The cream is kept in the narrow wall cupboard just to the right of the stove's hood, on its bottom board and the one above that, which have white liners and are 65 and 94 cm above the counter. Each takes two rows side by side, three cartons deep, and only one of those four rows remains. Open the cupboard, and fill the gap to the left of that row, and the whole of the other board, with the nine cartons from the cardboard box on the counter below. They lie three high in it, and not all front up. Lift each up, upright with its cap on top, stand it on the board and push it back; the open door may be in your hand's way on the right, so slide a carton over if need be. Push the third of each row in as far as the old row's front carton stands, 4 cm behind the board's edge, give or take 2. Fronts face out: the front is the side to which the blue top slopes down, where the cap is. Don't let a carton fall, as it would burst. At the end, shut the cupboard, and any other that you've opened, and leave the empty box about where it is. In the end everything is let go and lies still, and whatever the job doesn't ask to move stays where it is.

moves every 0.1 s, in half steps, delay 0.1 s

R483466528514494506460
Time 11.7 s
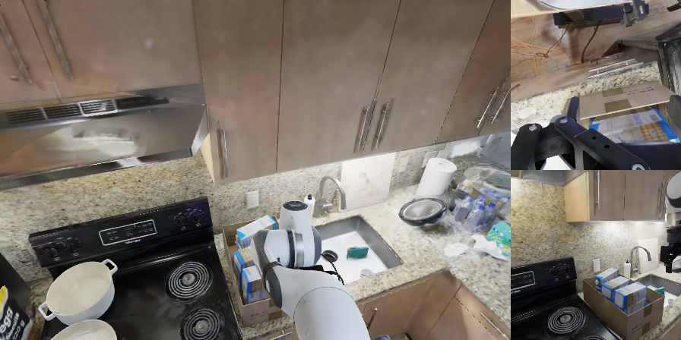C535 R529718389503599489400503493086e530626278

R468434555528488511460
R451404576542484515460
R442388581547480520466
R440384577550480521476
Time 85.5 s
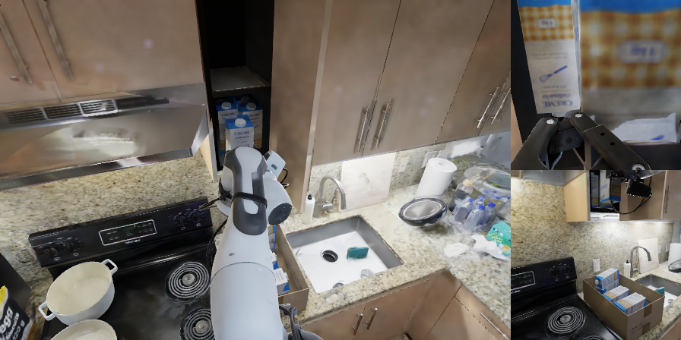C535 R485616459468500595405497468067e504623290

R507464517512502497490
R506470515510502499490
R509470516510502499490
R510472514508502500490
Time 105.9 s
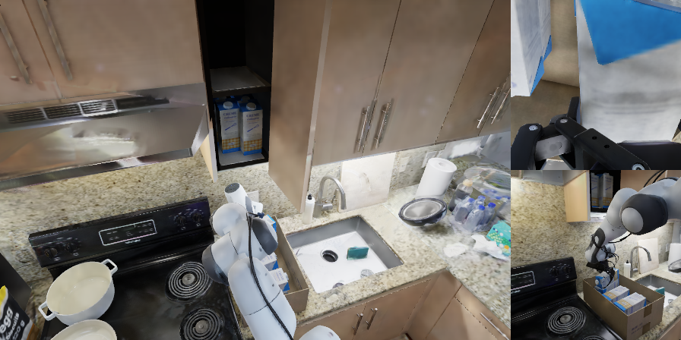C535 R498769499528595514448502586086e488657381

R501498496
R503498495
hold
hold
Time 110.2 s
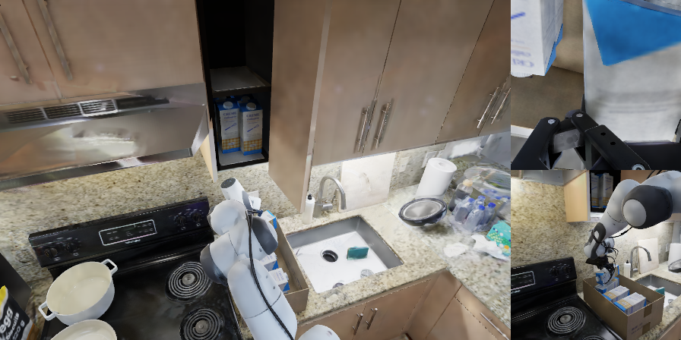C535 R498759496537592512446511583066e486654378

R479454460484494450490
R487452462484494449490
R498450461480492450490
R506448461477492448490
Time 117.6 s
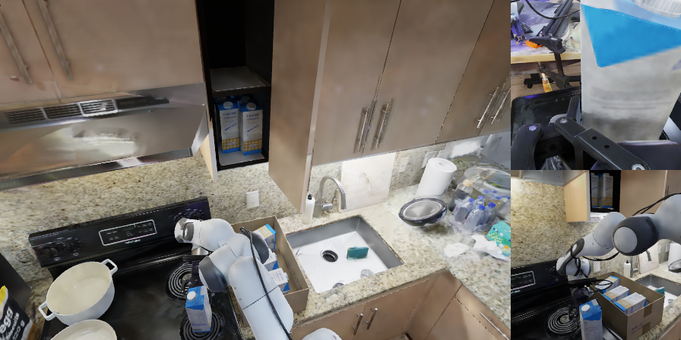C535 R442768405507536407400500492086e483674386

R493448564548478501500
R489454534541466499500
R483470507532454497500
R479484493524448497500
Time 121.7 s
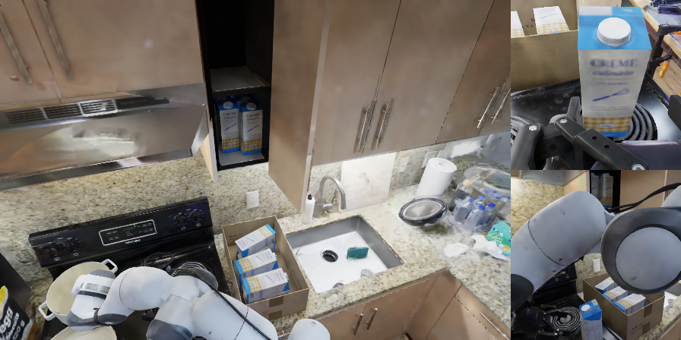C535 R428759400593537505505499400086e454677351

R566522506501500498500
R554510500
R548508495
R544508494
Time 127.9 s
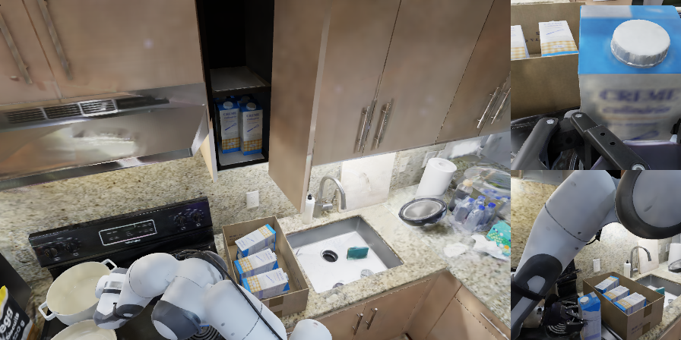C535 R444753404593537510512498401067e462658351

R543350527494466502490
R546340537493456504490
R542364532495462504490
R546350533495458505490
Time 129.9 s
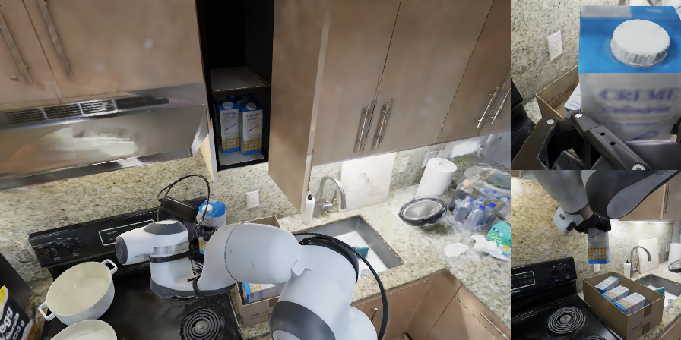C535 R463677429546549575587494451067e531614320

R550332521513438503490
R543360511513452503490
R548352509516452504490
R545346512516446504490
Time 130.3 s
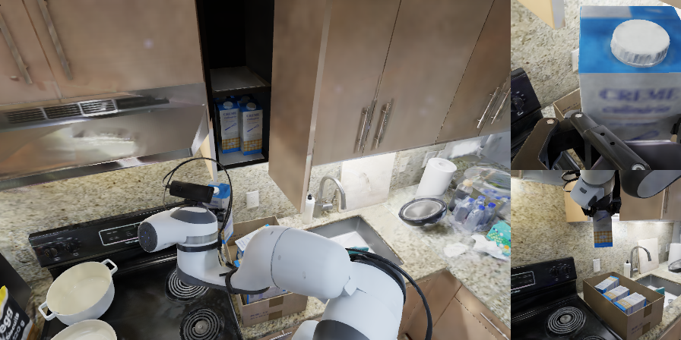C535 R469661434529548583595496470067e547617312

R545330527518440503490
R539358520518454503490
R542354524518456503490
R535352536518454503490
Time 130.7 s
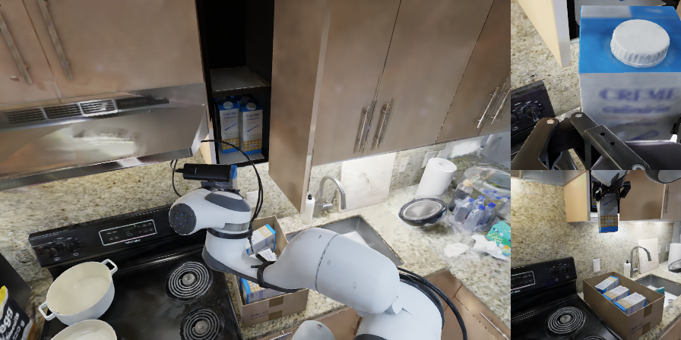C535 R475646439511547588599498489067e560622308

R532338554519448503490
R523360544519460503490
R525352551520460505490
R520348557522458504490
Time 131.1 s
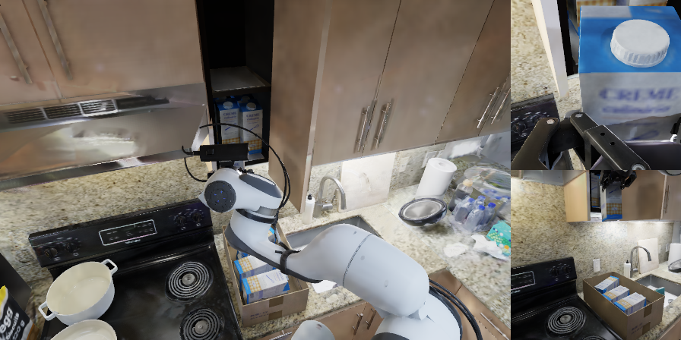C535 R482633447496544590600499505067e567625309

R519334569522452506490
R514360550521460507490
R519354553521460509490
R504384528519468507490
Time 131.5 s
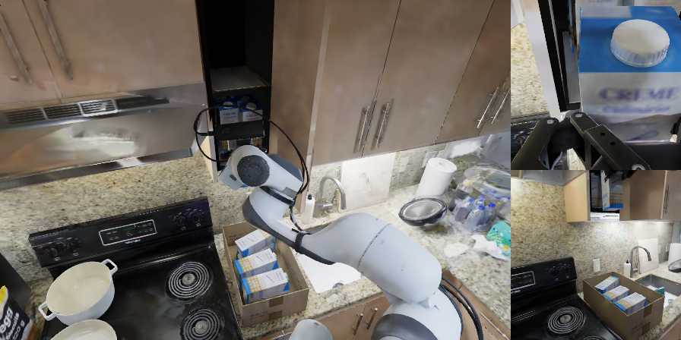C535 R487620458482540590598498520067e571627314

R491404511517474508490
R482424497515480508490
R476434490513482509490
R478438487513484509490
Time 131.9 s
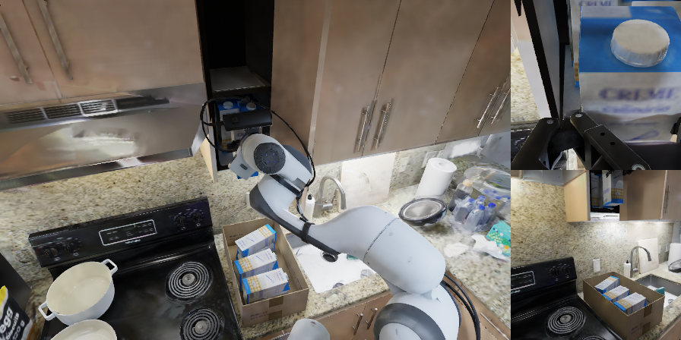C535 R489616461478538590597498525067e573628317

R480436489513484509490
R487444491510488507490
R496462493507492504490
R499482496
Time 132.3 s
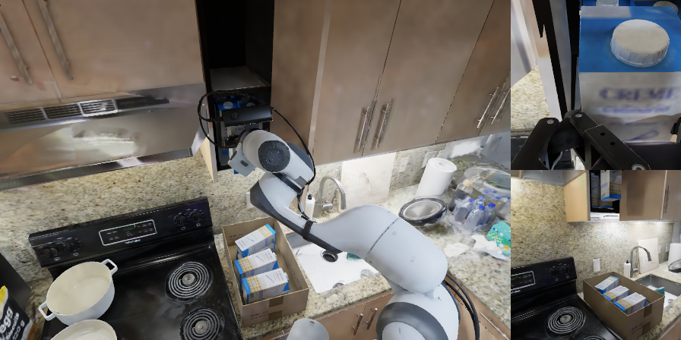C535 R487608459471533590595500531067e574629318

hold
R496506501
R494508502
R496506499
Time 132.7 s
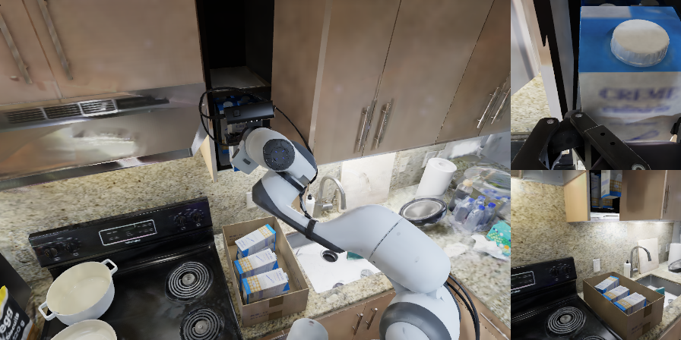C535 R487607459470532590595500532067e575630319

R496506501
R498504501
hold
hold
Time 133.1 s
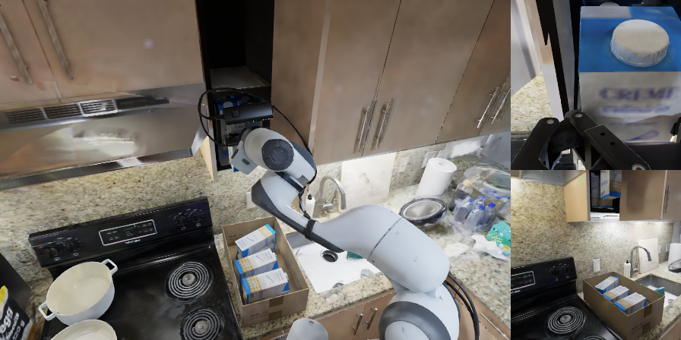C535 R486608459470533590595500532067e575629319

hold
R493498527
R485496556
R477494583
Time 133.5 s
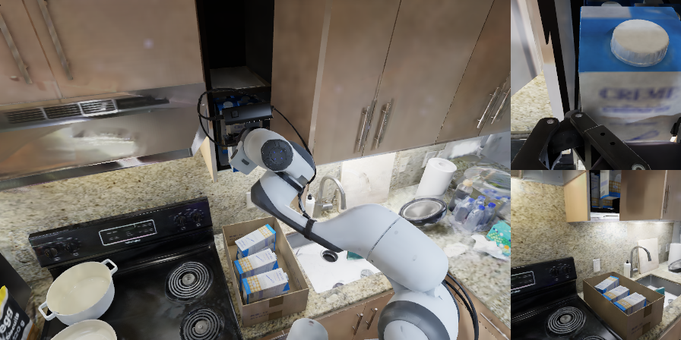C535 R486608461470532590595500532067e573628320

R479490572
R473484580
R469478583
R468476594
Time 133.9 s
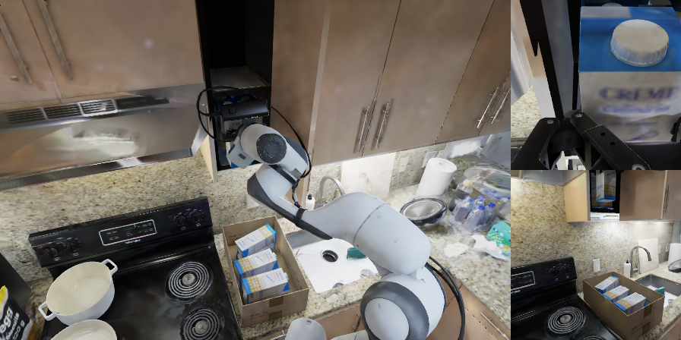C535 R482610472470533589595501532067e567625327

R475478575
R478480570
R479480566
R485486552
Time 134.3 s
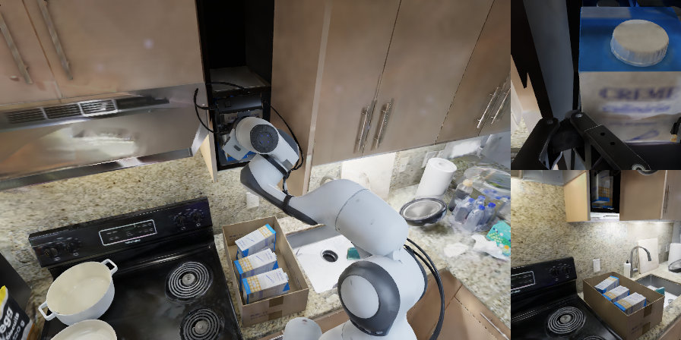C535 R479610482470533589595501532067e560622333

R492494538
R498508521
R501518510
R504514507
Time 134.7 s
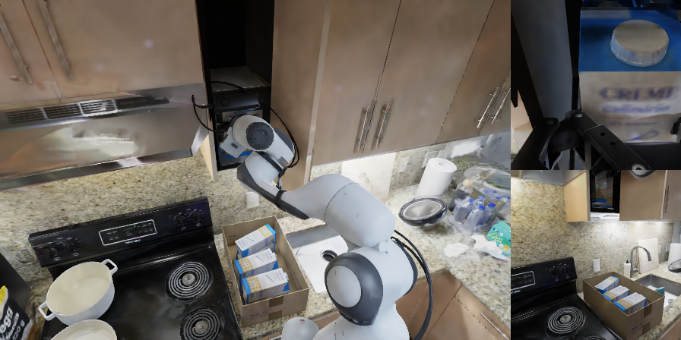C535 R477611486470533590595499532067e557621336

R505520503
R507522502
R508522500
R511522501
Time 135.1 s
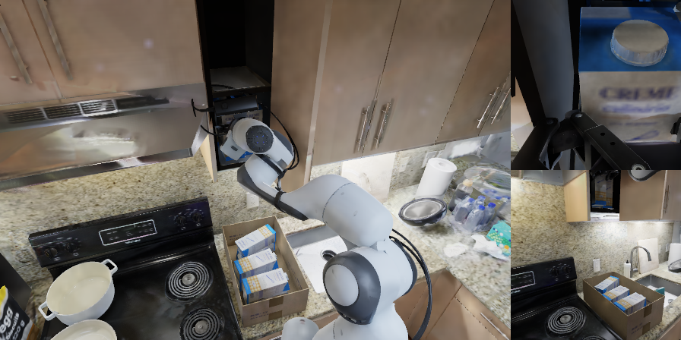C535 R476614486469533589594499533067e556621336

R511520501
R511518501
R511516501501504504490
R511516503501504504490
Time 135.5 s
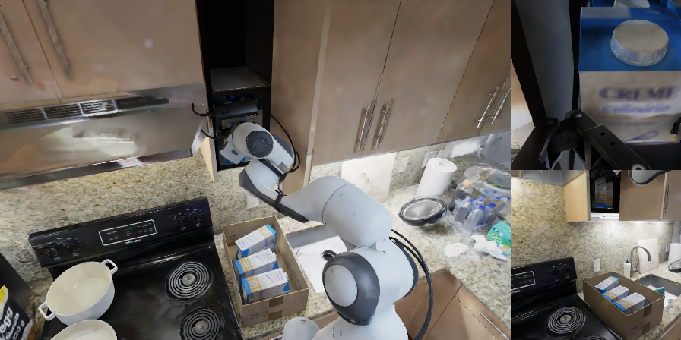C535 R476617486469533589594499533067e556621335

R511516503499504504490
R511516503499506502490
R509516504499506502490
R509516504499506502490
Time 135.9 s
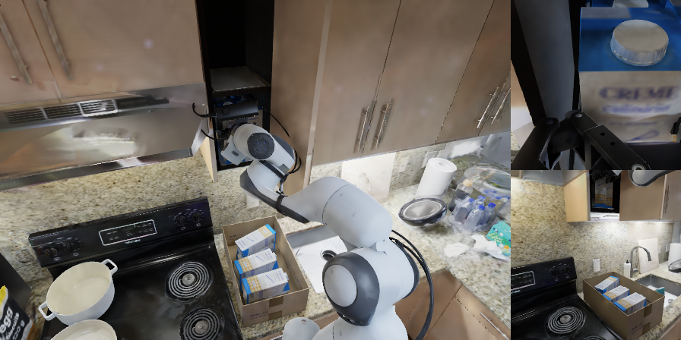C535 R476617486469532589594499533067e556621335

R509516504498506501490
R509516502496506501490
R509516502
R509514502
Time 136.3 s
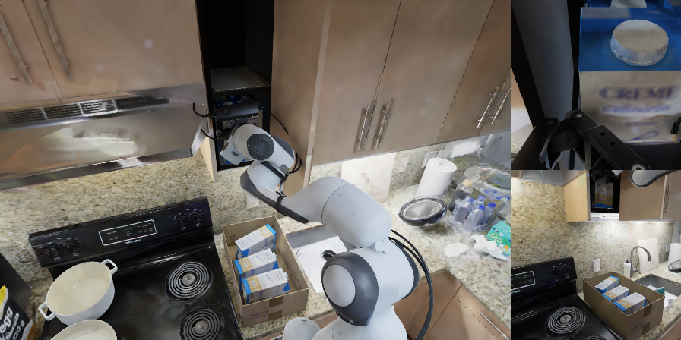C535 R477617486469531590595500532067e556620335

R506514500
R506514500
R506514500
R506514500
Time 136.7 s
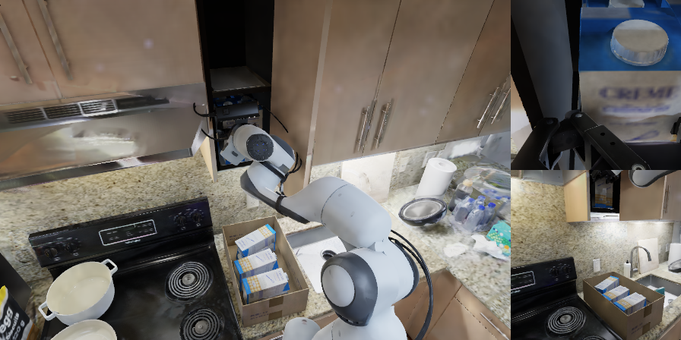C535 R477617486470531590595501532067e555620335

R506514500
R506514500
R506514500498500499514
R506514500498500499512
R513520473497500497512
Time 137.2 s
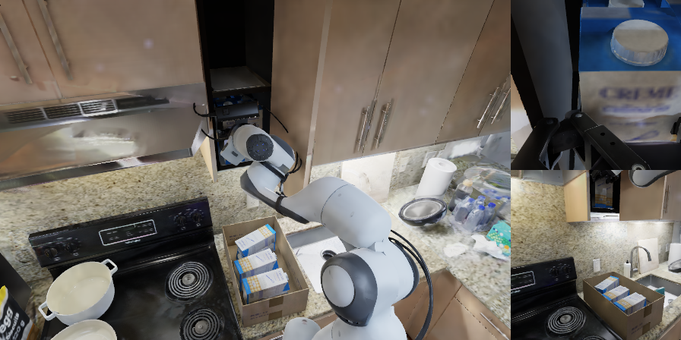C535 R477617486470531590595500531073e556620334

R516524446498500499506
R521524419
R523522404
R517544419495496505500
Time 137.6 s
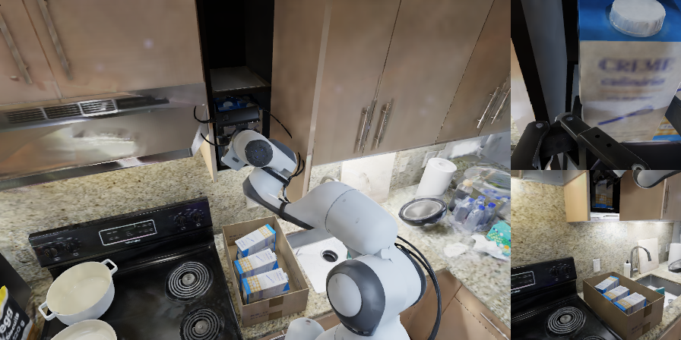C535 R480621479473533591596497529079e558621329

R508568440496496507500
R499582459496494507500
R489576474496494507460
R481560483498492509460
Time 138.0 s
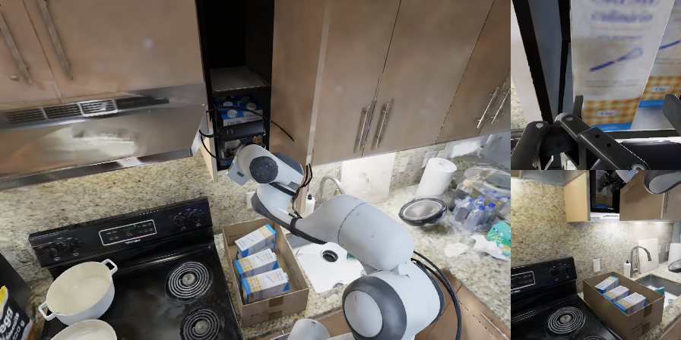C535 R484632473475535590596496528075e563622323

R477530492498492509460
R476512503500492508461
R473500514501494510471
R472496525501494510481
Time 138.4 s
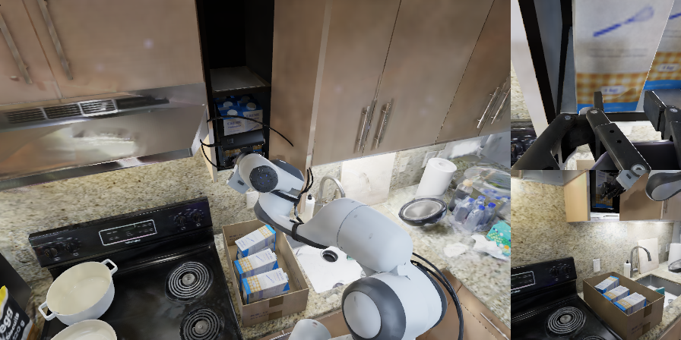C535 R483637473474536590596496529035e562622323

R470492540503494510491
R465486551503494510500
R464484543503494510500
R460482542501494510500
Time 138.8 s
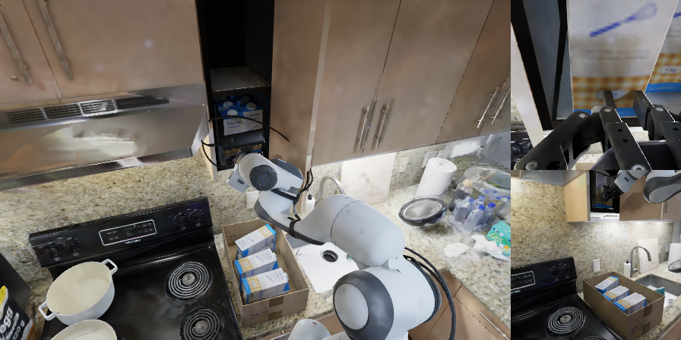C535 R483638477474536590596496529026e559620325

R462484544500494508500
R463484546500494508500
R462484544502494506500
R463484539504494505500
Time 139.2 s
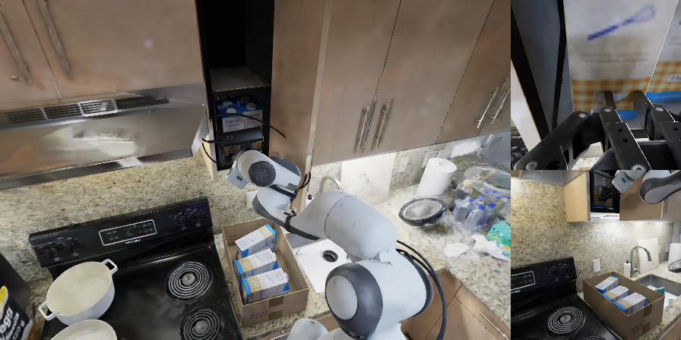C535 R482638480474536589596499529026e556620328

R465484539503494503500
R465484539503494503500
R465484539503494503500
R466484541503494503500
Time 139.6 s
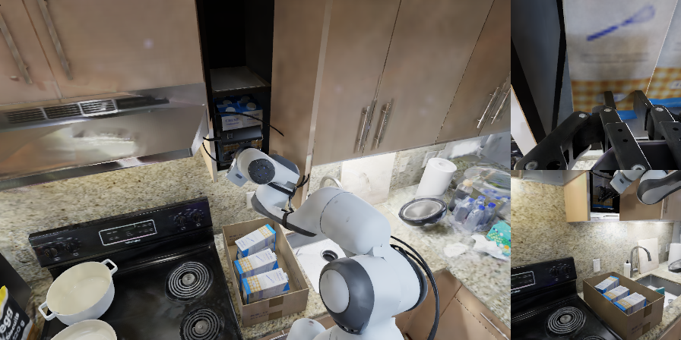C535 R481638483473536589596500529026e554619330

R465484537503494503500
R467484532502494501500
R470484525504496501500
R470484521504496501500
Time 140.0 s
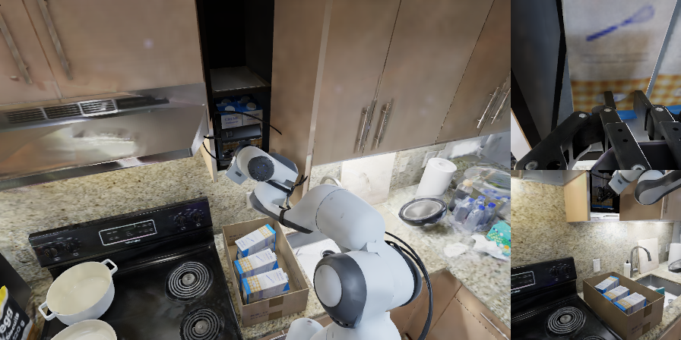C535 R480638485473536589596500529026e552619332

R472484518503496503500
R472484518503494503500
R472484518503494503500
R472484518503494503500
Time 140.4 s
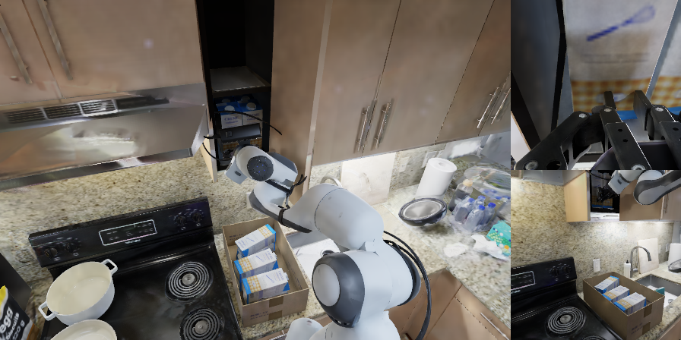C535 R480638486473536589596499529026e552619332

R472484518503496503500
R482484480503496503500
R493484444503496503500
R505484405499500513500
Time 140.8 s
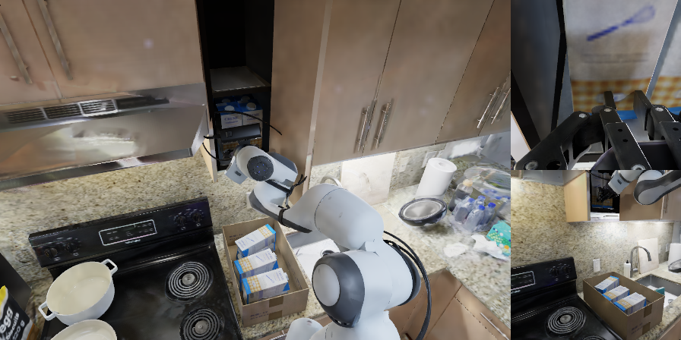C535 R480638484473536589596498529026e553619330

R519488374492506525500
R531496373485514537500
R536506384481522545500
R537518401479526550500
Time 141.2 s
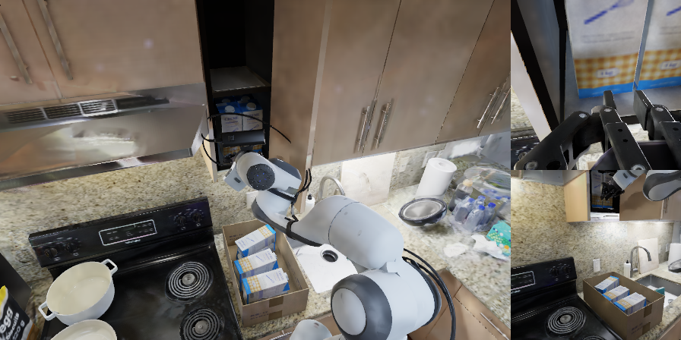C535 R485637471477537590597511520026e560621319

R532526414475530553500
R527532426475532553500
R523534433475534553500
R521536440477536552500
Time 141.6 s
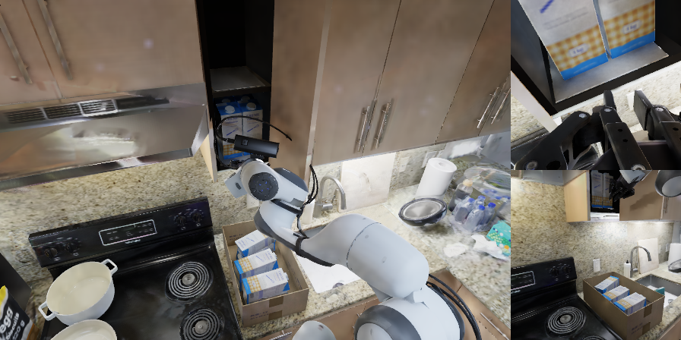C535 R492640461485542589594533500026e565624310

R519536443477536552500
R518538445480538553500
R517538448480540553500
R515540448482540553500
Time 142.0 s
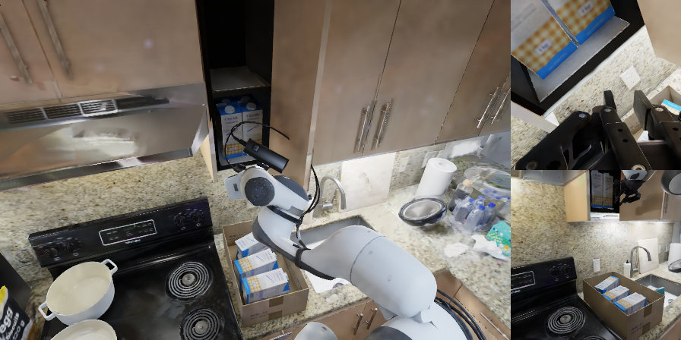C535 R496646454494548587582553477026e565626303

R513540451483540550500
R512540453485542550500
R510542456485544550500
R509542456487544549500
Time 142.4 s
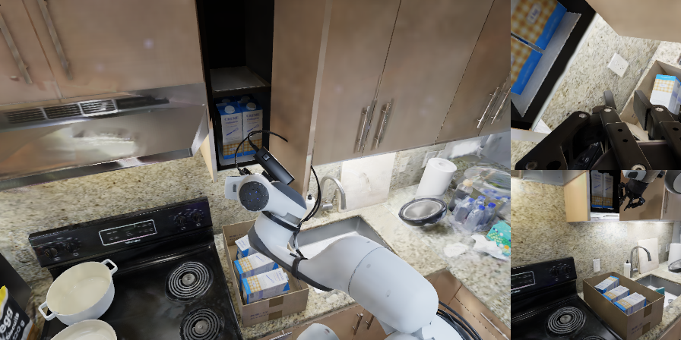C535 R500653449503554584561566456026e564626298

R505542459489544549500
R504544462489544549500
R504544463491546548500
R502546464491546548540
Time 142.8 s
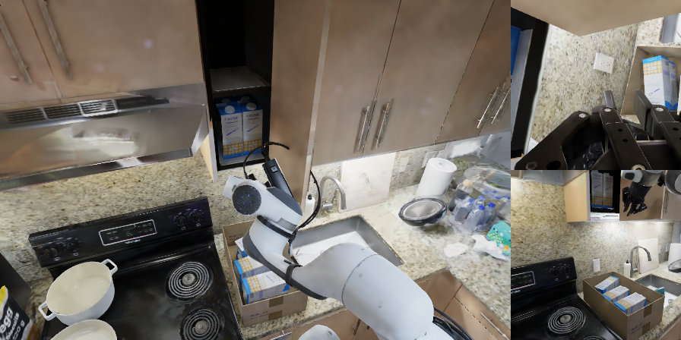C535 R503660444511560579533573440026e561626294

R501546466493548548540
R500548469494548545540
R499548473494550545540
R495552476496550545538
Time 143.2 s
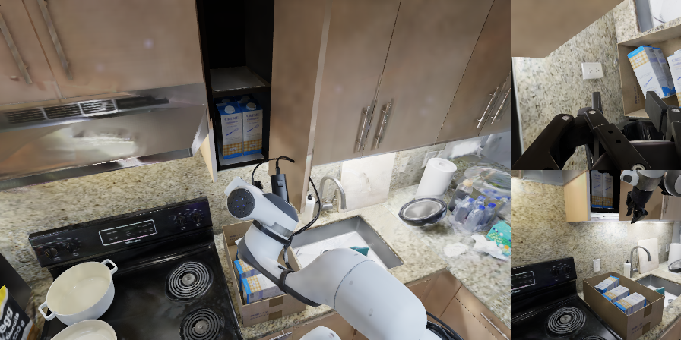C535 R506667440518565574502575434057e557626292

R495552481495550543528
R490536488496534532519
R486520494498520521510
R485506498498508515500
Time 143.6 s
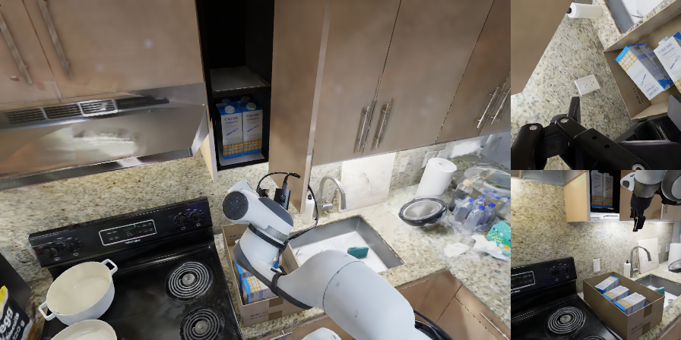C535 R507673437524569569478573435086e554624291

R483500499499504511500
R483496499499500511500
R483496499498500509500
R485494500500498508500
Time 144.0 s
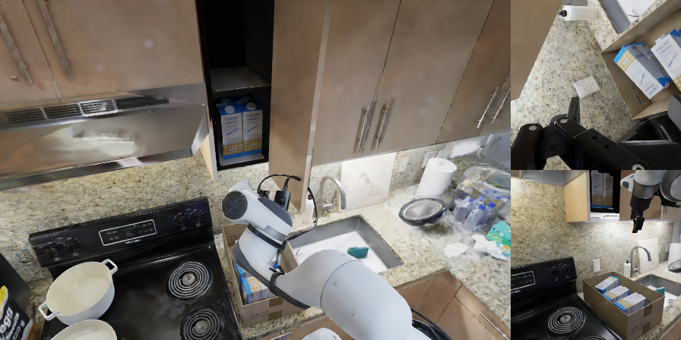C535 R507674437523570568474571435086e553624291

R488492503
R490492503
R493494504
R492498502
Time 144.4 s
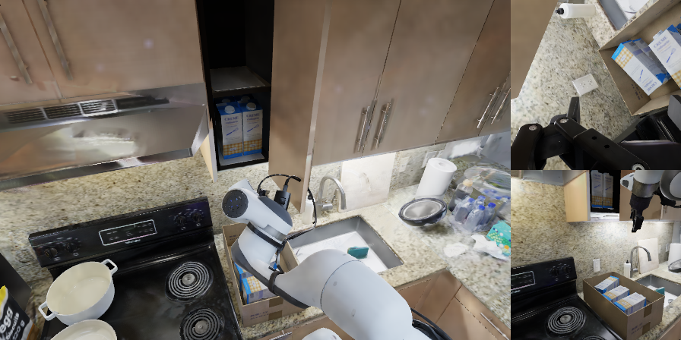C535 R506673437522570568473571435086e553624291

R494500502
hold
hold
R503520495498516509500
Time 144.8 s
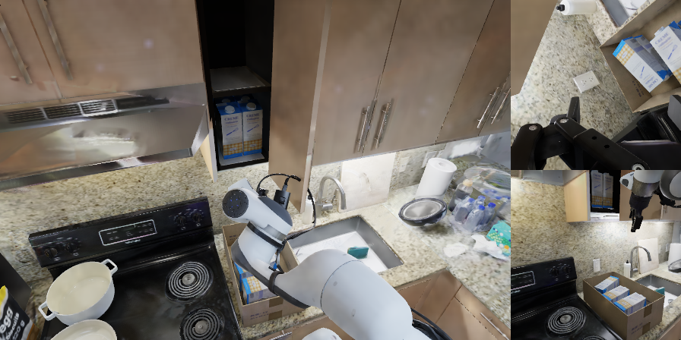C535 R505673437521570568473571435086e553624291

R507536490497532519500
R511554487497546526500
R515562486495552528500
R517566485495556526500
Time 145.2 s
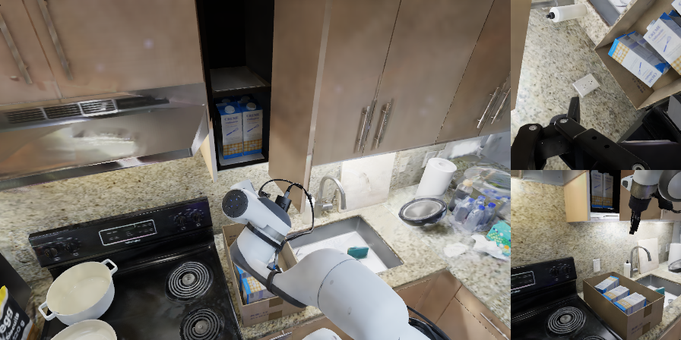C535 R505678436522573564453566441086e551623292

R517566487495558526500
R519566486495560526500
R519568486494560524500
R520568488494560524500
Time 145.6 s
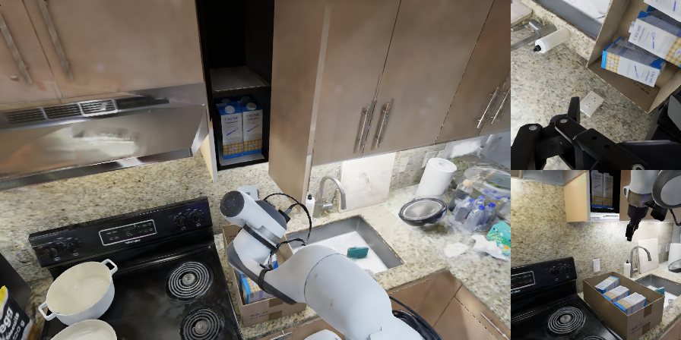C535 R505687435525579556428554456086e546621294

R518568489494562524500
R518568489494562522500
R516568491496562522500
R515566494496562522500
